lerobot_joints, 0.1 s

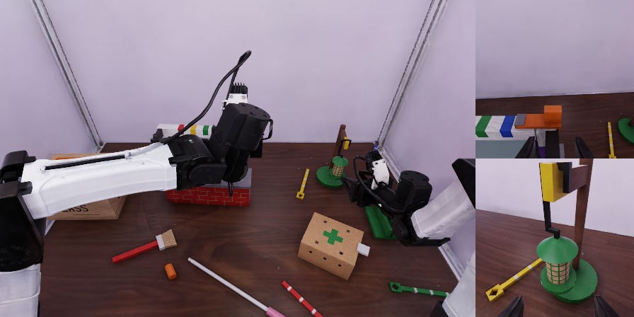R joints -1 104 28 64 -23 -5, 426 -343 108, 91 37 -19, 38 -92 1, 61. L joints -64 115 107 -15 -56 -21, 366 -14 322, 97 -8 -22, -8 -100 1, 34. Camera -158 -20 663, 77 2 -64, 2 -100 -1
{"right_j1.pos": -1.2, "right_j2.pos": 104.4, "right_j3.pos": 28.1, "right_j4.pos": 64.3, "right_j5.pos": -23.1, "right_j6.pos": -4.7, "right_grip.pos": 66, "left_j1.pos": -63.6, "left_j2.pos": 114.8, "left_j3.pos": 106.6, "left_j4.pos": -15.3, "left_j5.pos": -56.4, "left_j6.pos": -20.6, "left_grip.pos": 37}

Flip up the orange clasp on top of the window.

{"right_j1.pos": -1.2, "right_j2.pos": 104.4, "right_j3.pos": 28.1, "right_j4.pos": 64.3, "right_j5.pos": -23.1, "right_j6.pos": -4.7, "right_grip.pos": 67, "left_j1.pos": -59.6, "left_j2.pos": 117.8, "left_j3.pos": 108.9, "left_j4.pos": -12.0, "left_j5.pos": -51.8, "left_j6.pos": -17.3, "left_grip.pos": 37}
